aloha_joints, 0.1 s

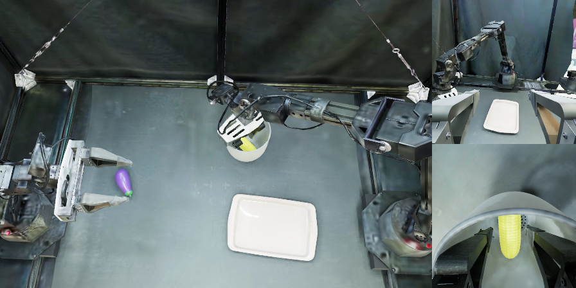R joints -30 27 -2 0 62 20, 227 -71 51, 1 2 -100, 65 -76 -1, 37. L joints 3 -56 70 0 -16 -4, 13 174 302, 3 -100 1, -100 -3 7, 65. Camera -228 -2 987, 43 1 -90, 4 -100 1
[0.048, -0.970, 1.227, 0.002, -0.277, -0.062, 1.00, -0.522, 0.471, -0.027, 0.000, 1.080, 0.345, 0.56]

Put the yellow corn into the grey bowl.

[0.048, -0.970, 1.227, 0.002, -0.277, -0.062, 1.00, -0.529, 0.470, -0.021, -0.001, 1.088, 0.338, 0.56]
